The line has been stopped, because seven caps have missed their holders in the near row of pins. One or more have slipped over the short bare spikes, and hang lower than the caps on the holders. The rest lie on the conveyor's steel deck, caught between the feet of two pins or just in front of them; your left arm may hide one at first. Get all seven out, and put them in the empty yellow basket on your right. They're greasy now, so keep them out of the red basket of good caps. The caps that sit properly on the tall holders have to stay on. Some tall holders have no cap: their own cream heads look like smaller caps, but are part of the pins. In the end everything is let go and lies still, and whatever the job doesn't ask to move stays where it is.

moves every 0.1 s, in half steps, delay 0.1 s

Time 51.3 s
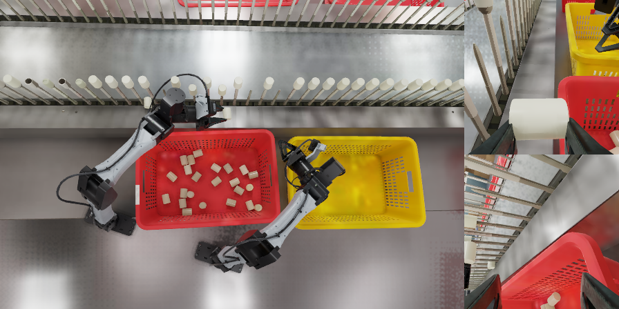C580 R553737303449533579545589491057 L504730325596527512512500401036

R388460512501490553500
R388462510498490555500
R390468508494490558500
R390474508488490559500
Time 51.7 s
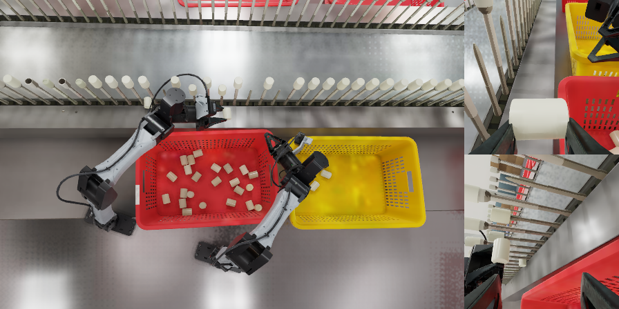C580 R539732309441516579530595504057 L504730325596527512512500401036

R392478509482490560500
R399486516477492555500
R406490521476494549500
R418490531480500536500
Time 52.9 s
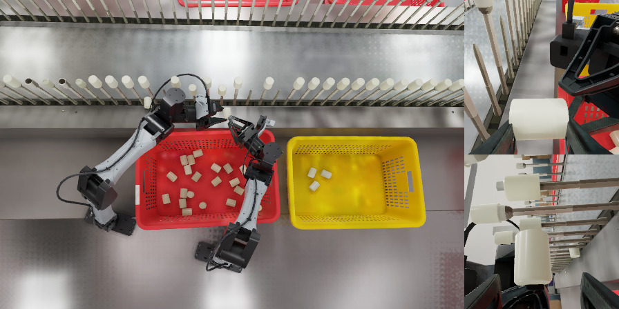C580 R509730321431501572497600497057 L504730325596527512512500401036

R488488523504506499500
R488492523
R488490523
R490486522504506499500
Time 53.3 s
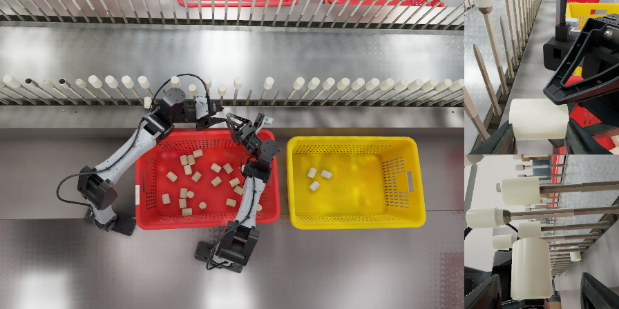C580 R507730324431501573497600496057 L504730325596527512512500401036

R493484518504506499500
R496486513504506499500
R498488511
R497488509
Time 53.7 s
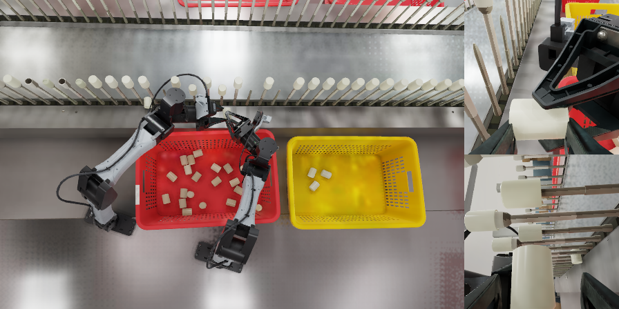C580 R507730325432501573498600497057 L504730325596527512512500401036

R497488509
R497488509
R497490507
R501492504
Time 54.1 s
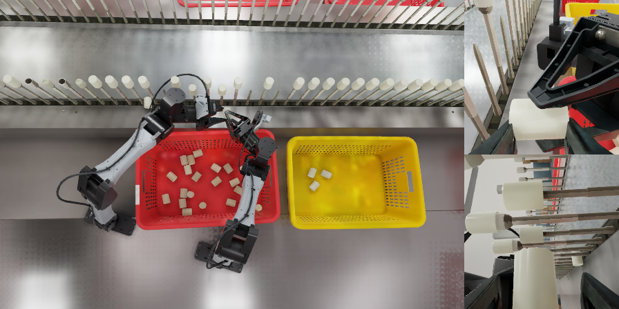C580 R506729326433500574498600497057 L504730325596527512512500401036

R500494502
R500496500
hold
hold
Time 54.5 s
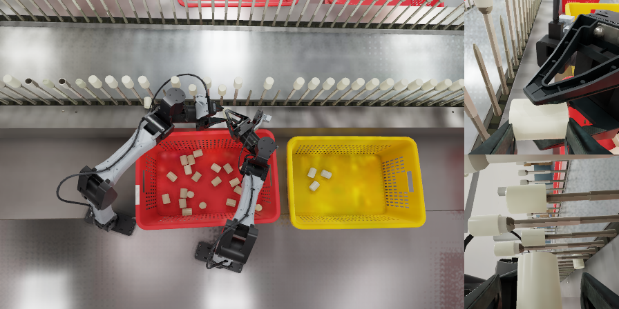C580 R507729326434500575498600498057 L504730325596527512512500401036

hold
R500498498500498500495
R500498498500498500495
R500498498500498500490
R498498498500498500490
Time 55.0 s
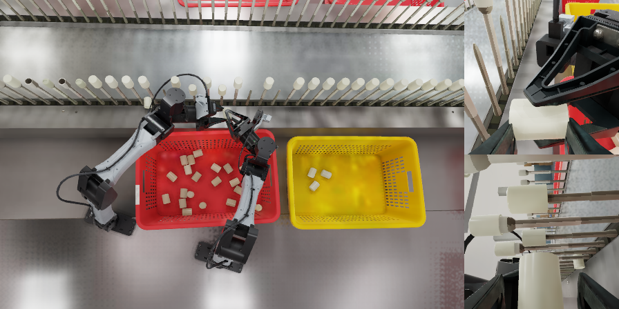C580 R507729326434500575498600498048 L504730325596527512512500401036

R500500498500500500490
R500498498500500500490
R500500500500500500490
R500500498500500500490
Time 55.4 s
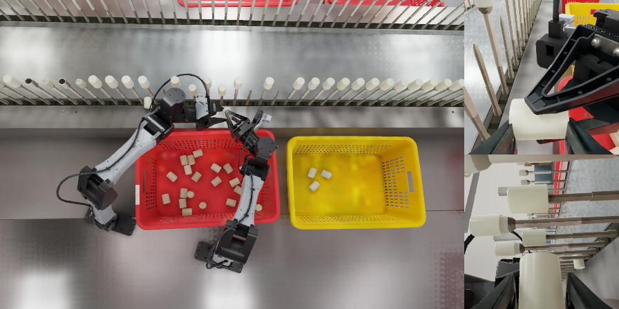C580 R507729326434500575498600498035 L504730325596527512512500401036

R500498500500500500490
R500500500500500500490
R500500500500500500490
R500500500500500500495
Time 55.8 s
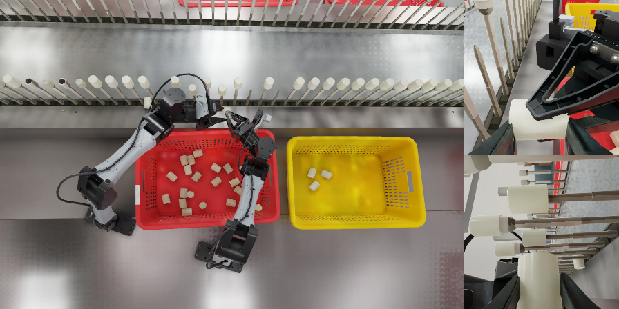C580 R507729326434500575498600498027 L505729325596526512512500401036

R500500500500500500495 L500502500498500500520
R500500500500500500495 L500502500498500500520
R500498500500500500505 L500502500498500500512
hold
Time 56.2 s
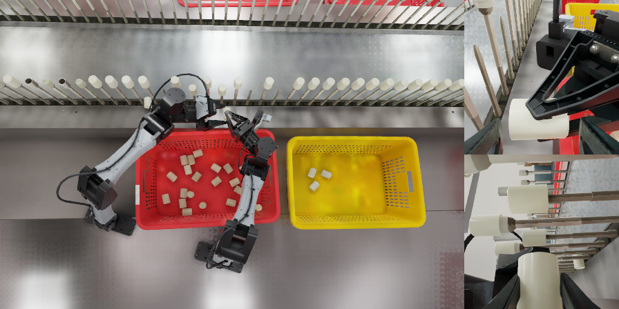C580 R507729326434500575498600498027 L505729325596527512512500401055

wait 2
L490498500
L480496500
R514502498497502494500 L453488496
R528506497494502489500 L427480489
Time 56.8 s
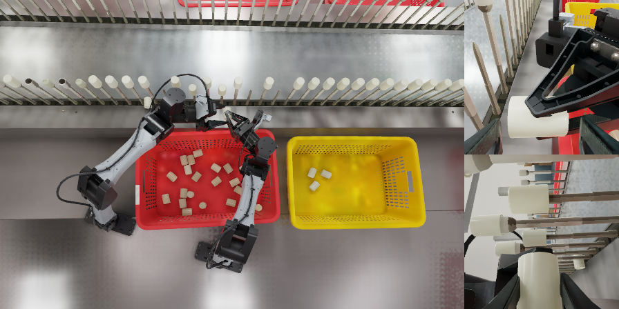C580 R507729326434501575497600495027 L504730325595528511512499401055

R556504494494506477500 L402472485500494500500
R579498490496508464500 L393452483506488499500
R599494488500508455500 L394450476506482499500
R602490490507506448500 L398460476504478501500
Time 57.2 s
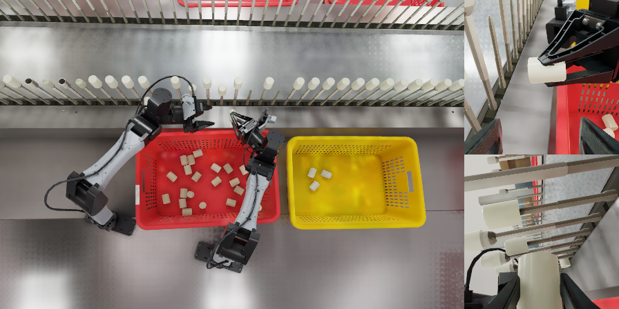C580 R515732325437519575503597478027 L490729323594530516518495402055

R601500494508504446500 L397478482501472506500
R601520498503506447500 L396488488497466507500
R605530497499506447500 L395490491497464507500
R609528495497508450500 L393488491497462507500
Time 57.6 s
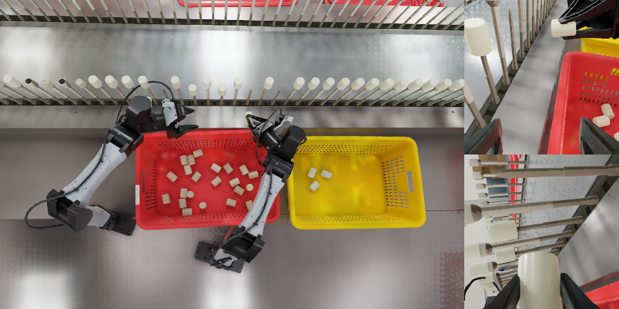C580 R527730323443533575520594474027 L478727320591534526529494404055

R610524490499508449500 L392488489497462509500
R609524484497508452500 L394490489497462509500
R608528478496506456500 L395492491497464509500
R608530476494506458500 L395494491497464507500
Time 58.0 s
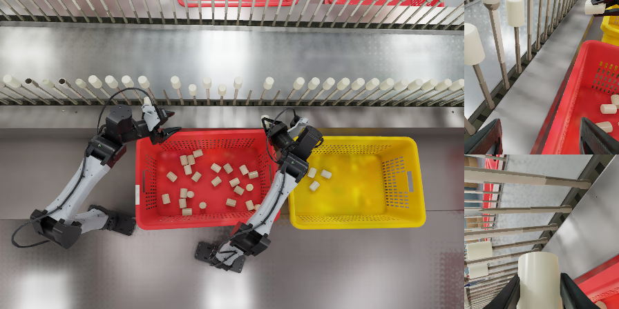C580 R543732320456548575539586468027 L461726317582540541547493412055

R607532473495508462500 L395498491497462507500
R604530467496508464500 L396498486496462509500
R599528462496508468500 L396498486496464509500
R598528458497506470500 L396498488497464509500
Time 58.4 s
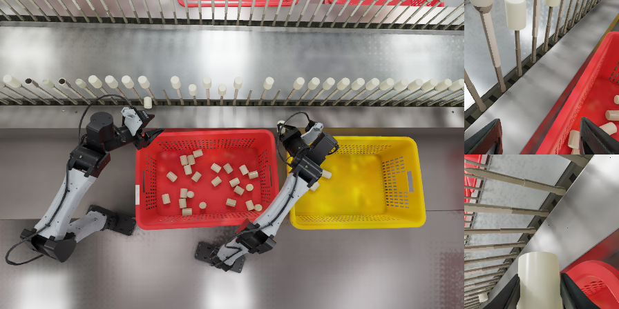C580 R558734315468556576551578464027 L446725315571546553563492422055

R595528454497506472500 L398500488497464509500
R593530451497506474500 L398502486496464509500
R590528447498506478500 L398502484496464509500
R586528446498506480500 L398502484497464509500
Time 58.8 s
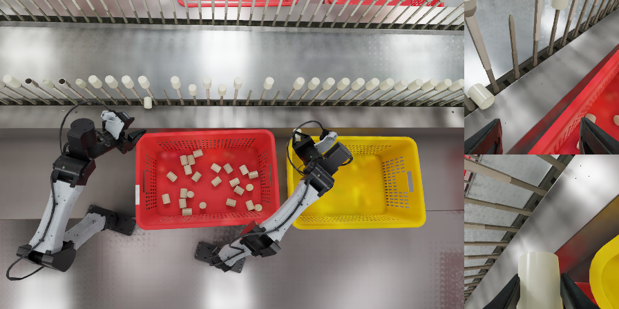C580 R571735308479560578559571462027 L431725313559552562576492435055

R585530444498506480500 L399500484497466509500
R583532442496506480500 L401500481498466511500
R583534442497504482500 L401500483498468511500
R581538443497504482500 L403492483500468512500
